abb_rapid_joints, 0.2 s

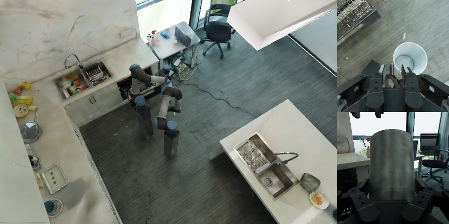R joints -152 -11 105 -270 -81 -1, 483 204 76, 79 60 -7, 61 -80 0, 76. L joints -194 -78 121 -132 -91 -52, 489 259 204, -2 -1 -100, 61 -79 0, 30. Camera -773 -823 2602, 35 28 -89, 65 -76 1
T_ROB_R: MoveAbsJ [-152.0,-11.4,105.3,-269.7,-80.7,-0.6], vmax, fine, tool0;
T_ROB_R: g_MoveTo 75.8;
T_ROB_L: MoveAbsJ [-194.5,-78.4,120.8,-131.6,-90.9,-51.8], vmax, fine, tool0;
T_ROB_L: g_MoveTo 29.8;

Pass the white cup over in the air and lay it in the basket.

T_ROB_R: MoveAbsJ [-158.3,-11.5,104.6,-268.5,-64.6,-1.9], vmax, fine, tool0;
T_ROB_R: g_MoveTo 35.7;
T_ROB_L: MoveAbsJ [-194.4,-77.2,121.5,-133.7,-91.0,-61.6], vmax, fine, tool0;
T_ROB_L: g_MoveTo 29.6;
